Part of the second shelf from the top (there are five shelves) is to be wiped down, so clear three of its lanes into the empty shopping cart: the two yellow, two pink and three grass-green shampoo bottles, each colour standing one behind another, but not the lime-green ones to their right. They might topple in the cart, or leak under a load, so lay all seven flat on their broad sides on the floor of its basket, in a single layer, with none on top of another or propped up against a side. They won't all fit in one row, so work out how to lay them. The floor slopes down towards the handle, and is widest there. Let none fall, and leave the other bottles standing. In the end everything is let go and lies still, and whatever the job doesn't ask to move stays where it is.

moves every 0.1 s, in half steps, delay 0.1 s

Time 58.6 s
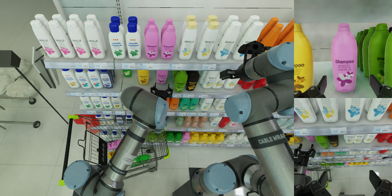C557 R592649373502587549600500495088 L523731435511500599599500489087

L499498511
L498500507
L498500504
hold
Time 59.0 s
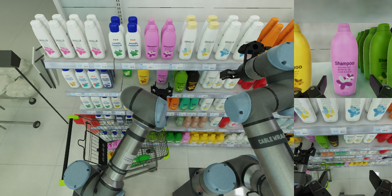C557 R592649373502587549600500495088 L523731437510500599599500490087

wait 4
L501500516
L501498531
L500498562
L500496586
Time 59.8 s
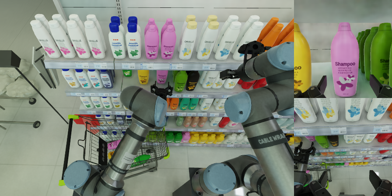C557 R592649373502587549600500495088 L523731439510500599599500490087

L502498595
L503498596
L506498581
L505498565
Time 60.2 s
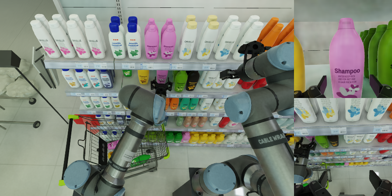C557 R592649373502587549600500495088 L523730450510500599599500490087

L505500544500500500460
L503500527500500500460
L501500516500500500460
L501500507
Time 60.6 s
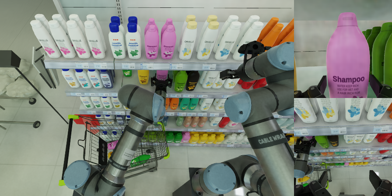C557 R592649373502587549600500495088 L523730456510500599599500490082

L501500504500500500460
L500500503500500500460
L500500500500500500460
hold
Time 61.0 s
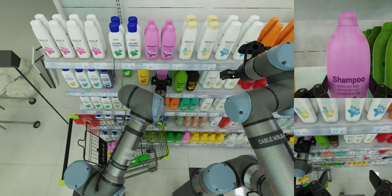C557 R592649373502587549600500495088 L523730457510500599599500490076

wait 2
L499488490
L498476480
L493472444
L490470412
L488474382
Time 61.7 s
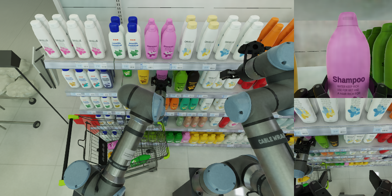C557 R592649373502587549600500495088 L523730456510500599599500490076

L487480363
L485484349
L484484342
L478502326498502504490
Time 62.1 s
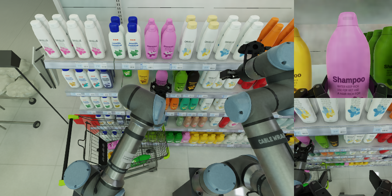C557 R592649373502587549600500495088 L521727439510500599599500490076

L471518313495504510490
L460566324487508525490
L448608337481512539490
L440650368473516551490
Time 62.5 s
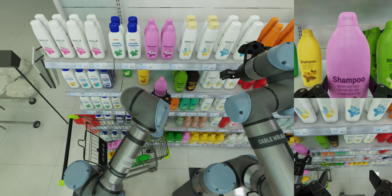C557 R592649373502587549600500495088 L519729421511502599599503489076

L433684393467520559490
L432704419463524563490
L428716435461526565490
L429722448458530564490
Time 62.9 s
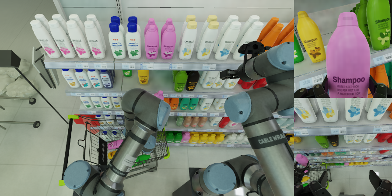C557 R592649373502587549600500495088 L511751405517519597595525479076

L429726457457532563490
L428730462456534559490
L430732467453534556490
L429734469453536553490
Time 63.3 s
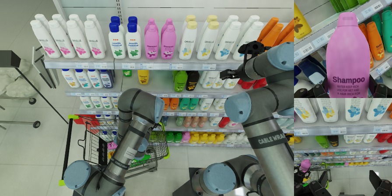C557 R592649373502587549600500495088 L503775400520538590583542464076

L429734469452536548490
L429734472452538546490
L428732474451538541490
L429732475451538539490
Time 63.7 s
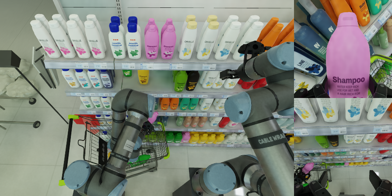C557 R592649373502587549600500495088 L495803397522559578566549444076

L428732476451538536490
L429734478452538533490
L427734479452538530490
L432728481456536526490
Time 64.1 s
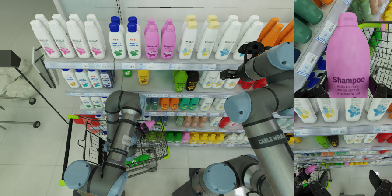C557 R592649373502587549600500495088 L486831394521577560548545425076

L434720484459536523490
L444696489466530519490
L452672492472526517490
L463634495479520513490
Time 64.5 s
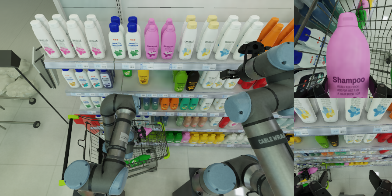C557 R592649373502587549600500495088 L478858392519589542531535412076

L473602497485514508490
L483566499491508505490
L489538499494504503490
L494520500
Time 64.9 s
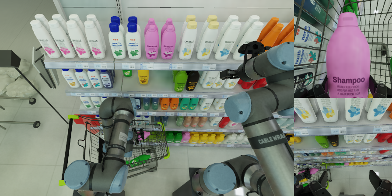C557 R592649373502587549600500495088 L473875391518593532523528407076

L497510500
L499504501
hold
hold
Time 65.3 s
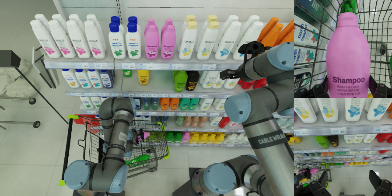C557 R592649373502587549600500495088 L473876391517593531522527406076

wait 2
L497516500501502501490
L494532500500504503490
L487572501498508507490
L480606502497512508490
L477634504498512510490
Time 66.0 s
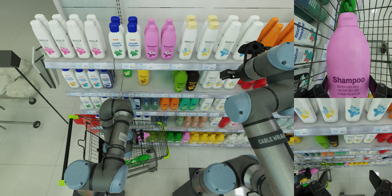C557 R592649373502587549600500495088 L472880391517594531520527406076

L477648507501512510490
L481648506502508509490
L486640505504506507490
L491624502501504504490
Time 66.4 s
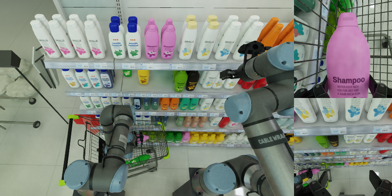C557 R592649373502587549600500495088 L470895392515594530515528405076

L496610501
L497594500
L497582500
L499566499
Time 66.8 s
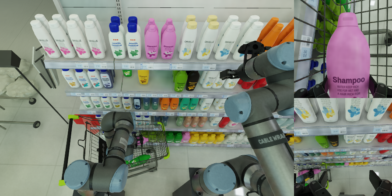C557 R592649373502587549600500495088 L469911392514594530513528405076

L499554499
L500536500500500500514
L500524500500500500512
L500514500500500500512
